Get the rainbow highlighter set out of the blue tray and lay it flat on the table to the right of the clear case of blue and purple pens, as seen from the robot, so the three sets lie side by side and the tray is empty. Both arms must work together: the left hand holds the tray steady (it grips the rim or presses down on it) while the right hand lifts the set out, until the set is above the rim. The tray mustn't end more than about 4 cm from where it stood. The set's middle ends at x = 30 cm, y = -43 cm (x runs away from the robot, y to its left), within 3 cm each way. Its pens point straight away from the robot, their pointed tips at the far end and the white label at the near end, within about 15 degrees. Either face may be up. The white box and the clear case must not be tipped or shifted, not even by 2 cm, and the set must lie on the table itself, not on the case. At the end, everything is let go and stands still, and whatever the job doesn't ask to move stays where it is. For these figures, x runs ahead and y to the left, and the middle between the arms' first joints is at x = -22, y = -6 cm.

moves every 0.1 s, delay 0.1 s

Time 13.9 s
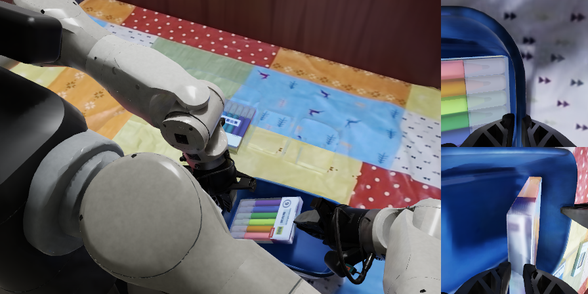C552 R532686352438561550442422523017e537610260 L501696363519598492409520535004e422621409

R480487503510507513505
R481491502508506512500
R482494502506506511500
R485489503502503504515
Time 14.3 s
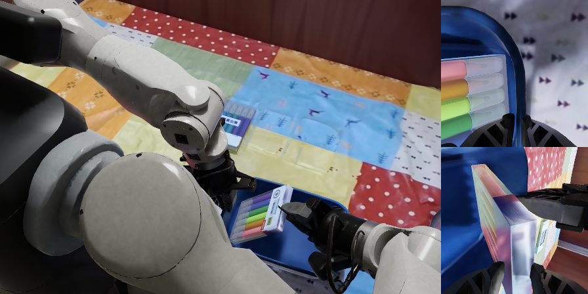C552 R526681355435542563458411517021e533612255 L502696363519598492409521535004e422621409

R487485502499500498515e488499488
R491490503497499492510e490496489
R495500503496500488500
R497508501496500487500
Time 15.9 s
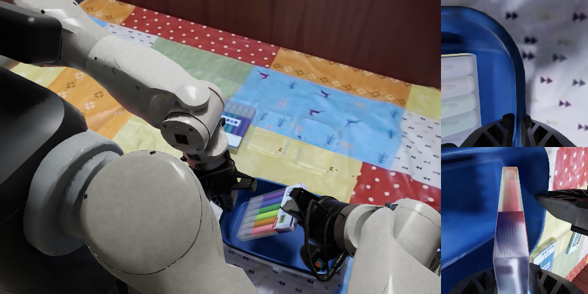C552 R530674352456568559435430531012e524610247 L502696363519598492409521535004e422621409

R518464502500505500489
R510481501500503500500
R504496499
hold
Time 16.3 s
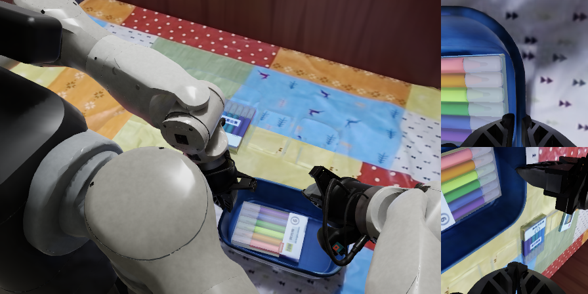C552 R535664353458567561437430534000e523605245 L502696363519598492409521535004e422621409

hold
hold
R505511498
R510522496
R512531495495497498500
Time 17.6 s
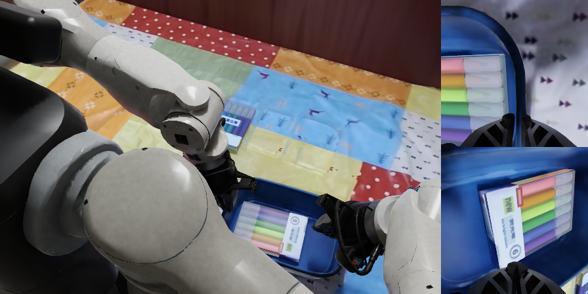C552 R543692349457584534423447535000e538605261 L502696363519598492409521535004e422621409

R499531498486490495500
R496524500490493497500
R495519500495496498500
R496516500498499500500
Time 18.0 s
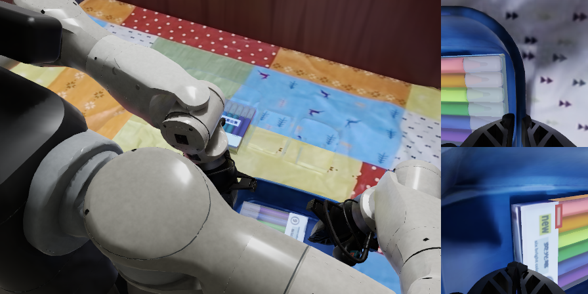C552 R542702349460590518417456534000e545603272 L502696363519598492409521535004e422621409

R495514501500500502500
R494509501501500504500
R492504500502500506500
R493502500502500506500
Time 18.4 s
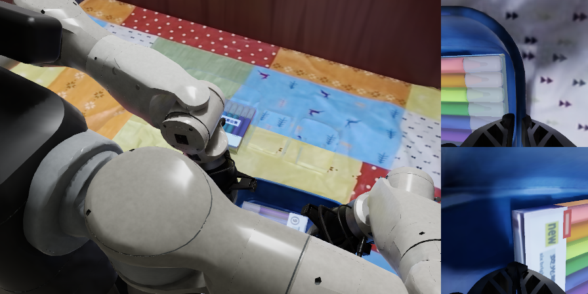C552 R539705350455587520419451532000e547603276 L502696363519598492409521535004e422621409

R494502499501500505500
R493501500501500504500
R492500500501500503500
R492495500500499503500
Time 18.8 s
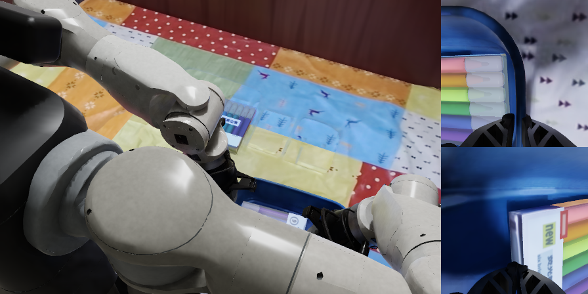C552 R538706350452585521421447532000e547603276 L502696363519598492409521536004e422621409

R492490500501499504500e499498498
R491482503504500507500
R490477504506502509500
R488473505509504511500
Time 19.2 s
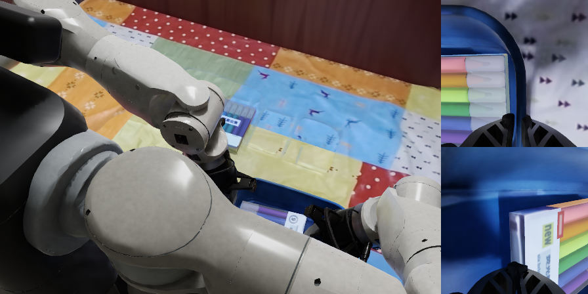C552 R537701349446581525426441531000e546604273 L502696363519598492409521536004e422621409

R486471506511504512500e486514475
R489482505507502508500e490514484
R492491506504500504500e495509493
R494495505502500502500
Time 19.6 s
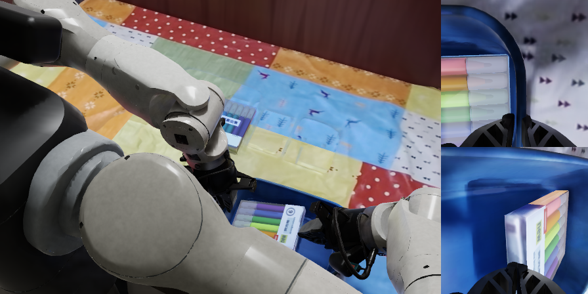C552 R535695350441573534432432528000e542607267 L502696363519598492409521536004e422621409

R494496503
R494497502
R494497502
R494497502
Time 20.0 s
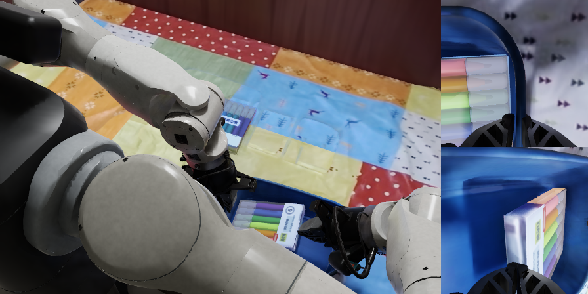C552 R535695350441573534432432528000e542607267 L502696363519598492409521536004e422621409

R494497502
R494497502
R494497502
R494497502
R494497502
R494497502
R493492503502499505514
R492487503503499507506
R490486503504499509508
R489486503504499510505
R487487503504499512515
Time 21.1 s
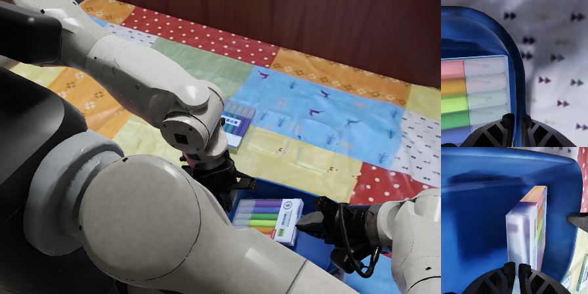C552 R534689351434565538440424524007e543607268 L501696363519598492409521536004e422621409

R485486503504499513512
R483488503504499512510
R482490503503499511505
R483493502502500509500
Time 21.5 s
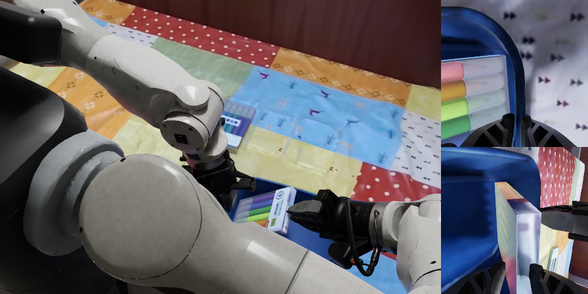C552 R528683354424549542454413518022e544605271 L501696363519598492409521535004e422621409

R485494501502500507500
R490498499501500504500
R495502498
R498503498
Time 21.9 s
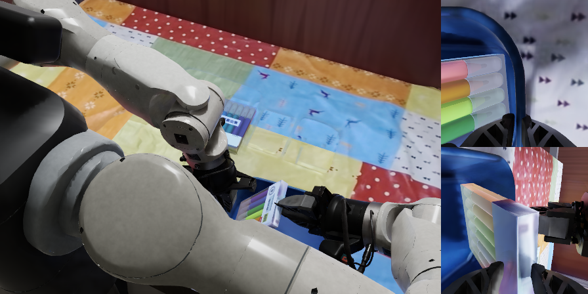C552 R525681355421543544459410516023e545605272 L502696363519598492409521535004e422621409

R498503498
R498503498
R498503498
R498503498
R498503498
R499503498
R499503498
R499503497
R499503497
R499503497
R494497500499500499513
R490491502499502498513
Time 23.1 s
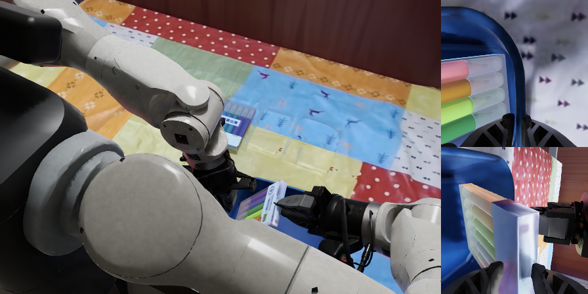C552 R524681355422544544459410517028e543606269 L502696363519598492409521535004e422621409

R490494503499503492510
R494499504499504487500
R498504504499504485500
R501510502498504483500e488499484
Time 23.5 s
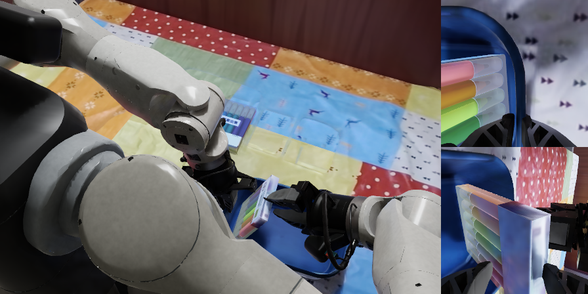C552 R521679356431555547449417521040e537610260 L502696363520598492409521535004e422621409

R504516498496503483490e494493491
R504523493494501485489
R507526491494500491460
R509528492496500496464
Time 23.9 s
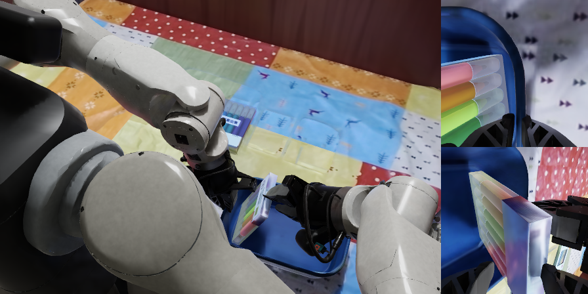C552 R522678357442565548437426524025e534610256 L502696363520598492409521535004e422621409

R507530493496500497476
R499529495496500498493
R500500500500500500500
R500500500500500500500 L502499499
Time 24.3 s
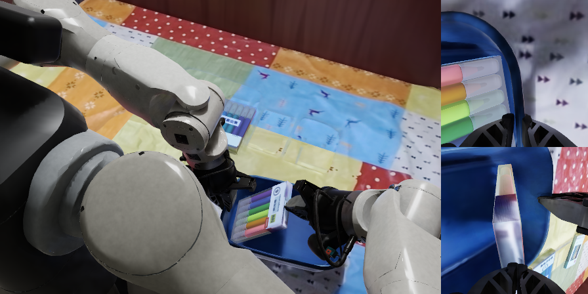C552 R529679356446568550434429525000e533610256 L502696363519598492409521535004e422621409

R498506502
hold
R502499501
R502499501
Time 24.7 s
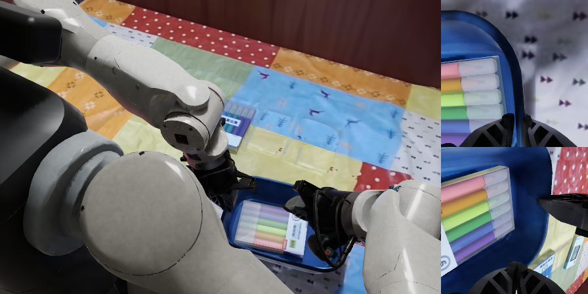C552 R528681356446568549434430525000e534610256 L502696363520598492409521536004e422621409

R501499501
R501499501
R501499501
R511504498497499498500
R520509495495497496500
R528515493492495493500
R530519492489494492500
R520512496493497495500
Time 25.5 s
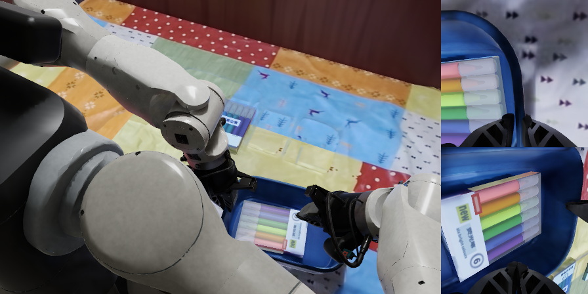C552 R538687353450578537426439528000e539607262 L502696363519598492409521536004e422621409

R515515496493497494500
R516521495490495492500
R512525497488493491500
R507527498488493491500
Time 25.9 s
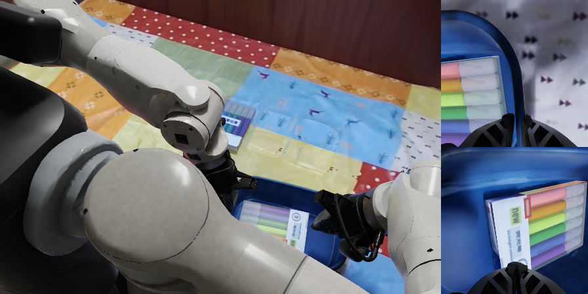C552 R544695351457587523418451530000e544604270 L502696363519598492409521535004e422621409

R500523499492495495500
R497517501496498498500
R497515501499500500500
R496513502500500502500
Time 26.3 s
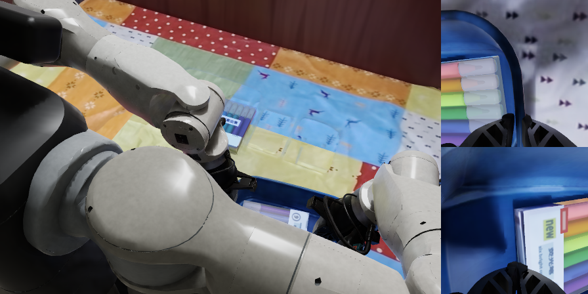C552 R543704351460591515414458529000e548603278 L502696363519598492409521535004e422621409

R494507502501500505500
R492503503503500507500
R494501502503501507500
R494501502502501506500e503494510
